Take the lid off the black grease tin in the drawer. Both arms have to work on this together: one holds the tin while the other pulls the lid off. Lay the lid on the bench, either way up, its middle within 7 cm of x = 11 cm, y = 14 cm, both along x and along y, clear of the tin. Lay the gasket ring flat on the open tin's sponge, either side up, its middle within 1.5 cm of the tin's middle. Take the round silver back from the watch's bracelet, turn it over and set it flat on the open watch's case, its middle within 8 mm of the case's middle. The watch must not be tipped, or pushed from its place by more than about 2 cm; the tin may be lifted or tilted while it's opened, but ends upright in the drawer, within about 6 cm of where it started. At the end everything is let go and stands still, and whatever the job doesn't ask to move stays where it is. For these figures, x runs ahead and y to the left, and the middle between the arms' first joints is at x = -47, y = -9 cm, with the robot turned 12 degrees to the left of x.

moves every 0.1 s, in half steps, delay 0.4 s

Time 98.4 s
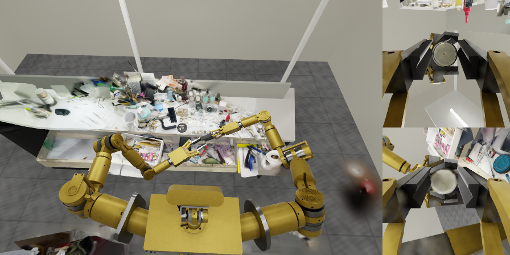C557 R519780404411542483536589529035e629753360 L522782403583497555445495583035e404736378

hold
hold
L500500500500500500516
L500500500500500500516
L500500500500500500514
L500500500500500500505
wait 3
L492500494
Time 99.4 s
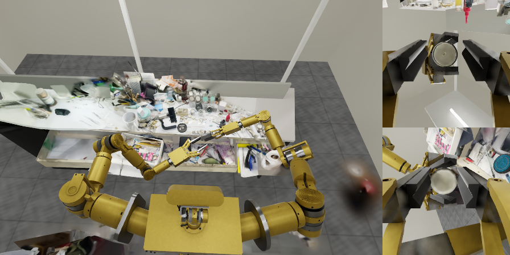C557 R519780404411542483536589529035e629753360 L522782403583497555445495583049e403736378

L483502489
R512494507 L463504476
R523486515 L446504464
R523498525513502479490 L438506463
R522516533526504457490 L438508463
R516520533536502446490 L455508474
R509524532537502442490 L471506485
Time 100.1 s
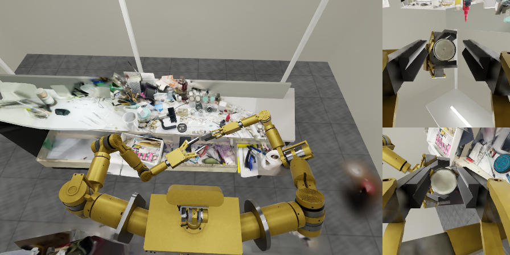C557 R520780405411542483536589529035e629752360 L517781400584497555445495583049e400737378

R505522530539502442490 L486502495
R503520528539500442490 L496502498
R501520528537500442490 Le488508497
R495520526537500442490 Le486508497
R481530531526498459490 L496500502
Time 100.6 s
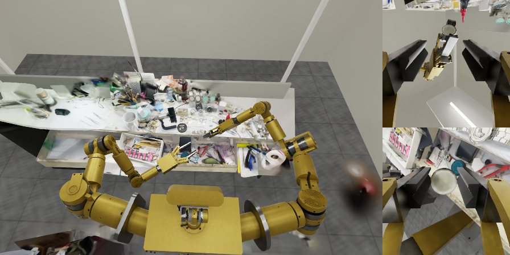C557 R526787413437578501570556544035e627738366 L506782393583497555445495583049e392740377

R470540537517496475490
R477540531507500488490
R479530519
R488514509
R496504500
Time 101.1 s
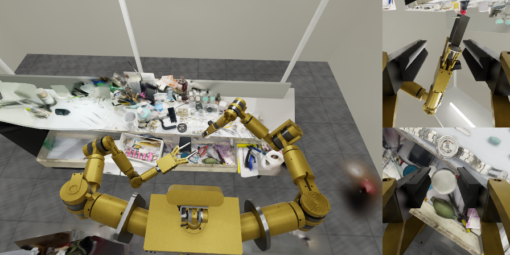C557 R527795422478594527585505552035e607725370 L505783392583498555445495583049e391741377

hold
hold
hold
R492502510
R485504521
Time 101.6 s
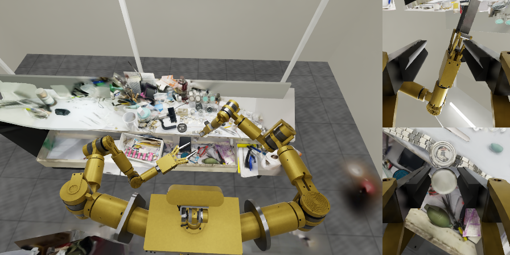C557 R524801426482594529585500552035e599725369 L505783393583498555445495583049e390741377

R475506529
R470508537
R475508525
R484508509
R492510504
R494510506
R496506504
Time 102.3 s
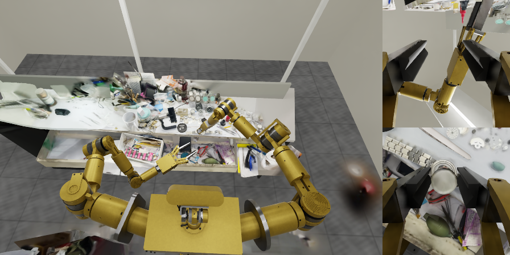C557 R520802433482594529585500552035e592723367 L505783393583498555445495583049e390741377

hold
R500500500500498500514
R500500500500498500513
R500500500500500500512
hold
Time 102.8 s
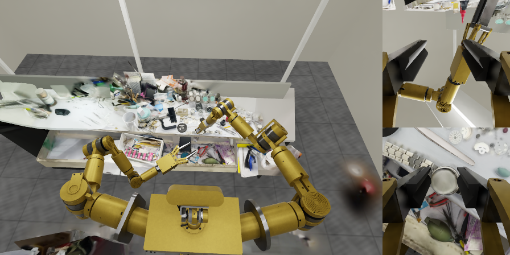C557 R518804435482594529585500552035e588722366 L505783393583498555445495583049e390741377

hold
hold
hold
R502490496
R504480494
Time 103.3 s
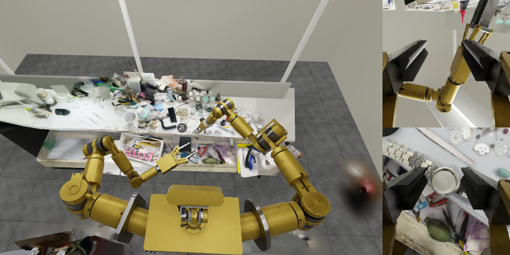C557 R518804435482594529585500553046e589722367 L505783393583498555445495583049e390741377

R513464483
R521452471
R538454450
R551458430
R555464433
R549470442
R532478462
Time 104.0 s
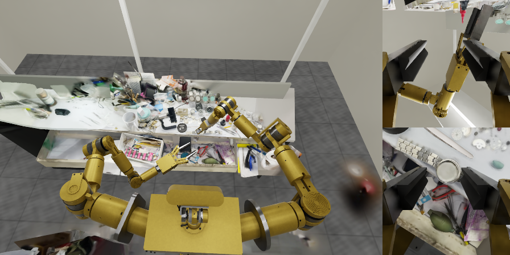C557 R520796428481594528585501553046e594721368 L505783393583498555445495583049e390741377

R521486479
R510494490
R504498498
hold
hold
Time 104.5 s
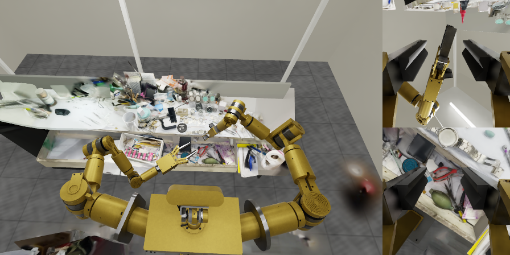C557 R530788413481594528585501553046e608722370 L505783393583498555445495583049e390741377

hold
hold
hold
hold
hold
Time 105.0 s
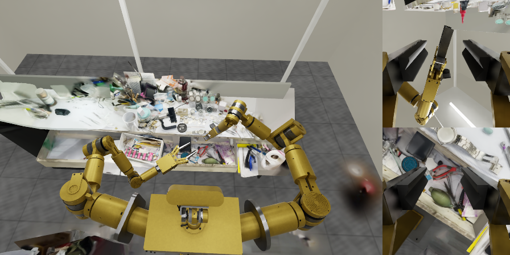C557 R531787413481594528585501553046e610722371 L505783393583498555445495583049e390741377

hold
hold
hold
hold
hold
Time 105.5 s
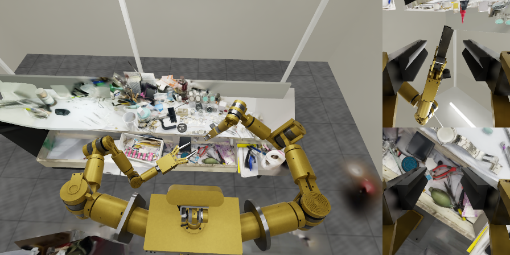C557 R531787413481594528585501553046e610722371 L505783393583498555445495583049e390741377

done
